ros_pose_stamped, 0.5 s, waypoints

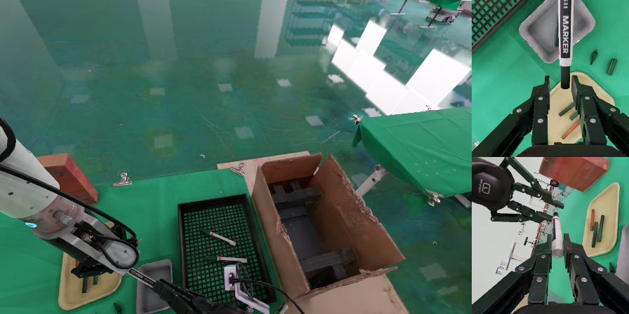R 333 54 211, 58 81 -9, 26 -28 -92, 13. L 404 153 203, -5 -8 -100, -81 59 -1, 25. Camera 221 -57 778, 63 -18 -75, -19 -98 7
right_pose: {position: {x: 0.3327, y: 0.0539, z: 0.2106}, orientation: {x: -0.732, y: 0.088, z: -0.325, w: 0.593}}
right_gripper: {position: 0.0131}
left_pose: {position: {x: 0.4043, y: 0.1525, z: 0.2030}, orientation: {x: 0.451, y: -0.892, z: 0.024, w: 0.039}}
left_gripper: {position: 0.0252}

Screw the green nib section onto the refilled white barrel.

right_pose: {position: {x: 0.3194, y: 0.0321, z: 0.2104}, orientation: {x: -0.733, y: 0.088, z: -0.326, w: 0.591}}
right_gripper: {position: 0.0000}
left_pose: {position: {x: 0.4033, y: 0.1926, z: 0.1586}, orientation: {x: 0.429, y: -0.903, z: 0.013, w: 0.029}}
left_gripper: {position: 0.0261}
